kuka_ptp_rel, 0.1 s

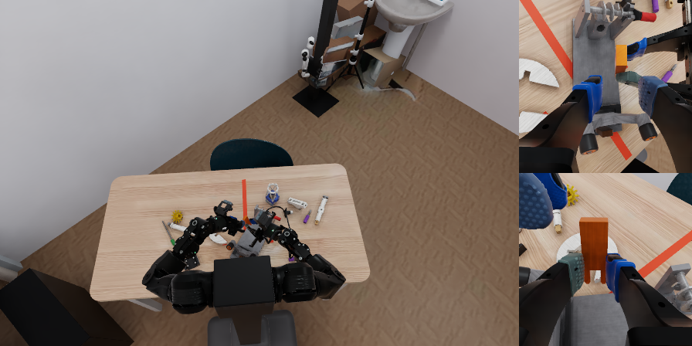R joints 12 40 -38 95 34 18 -4, 290 -21 168, 54 74 -41, 78 -62 -8, 20. L joints -29 -38 38 109 -67 10 57, 284 20 212, 33 -61 -72, -54 -74 39, 33. Camera -162 -38 1334, 50 -3 -86, -8 -100 -1

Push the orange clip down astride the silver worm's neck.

R: GRIP(0.0)
L: PTP_REL {A1 -0.24, A2 0.69, A3 0.29, A4 -0.81, A5 0.17, A6 -0.21, A7 -0.21}
L: GRIP(35.9)
